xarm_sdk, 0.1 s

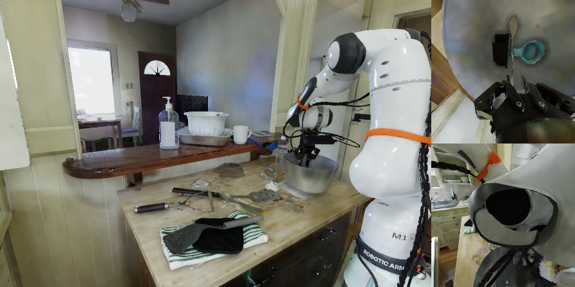R 377 -461 102, 4 -5 -100, 70 72 -1, 30. Camera 16 638 488, 64 -72 -26, -74 -67 3
arm.set_servo_cartesian([376.9, -461.4, 102.3, -179.7, 3.7, 135.7])
arm.set_gripper_position(301)

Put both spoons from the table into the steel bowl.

arm.set_servo_cartesian([377.7, -461.8, 105.1, -179.7, 3.7, 135.7])
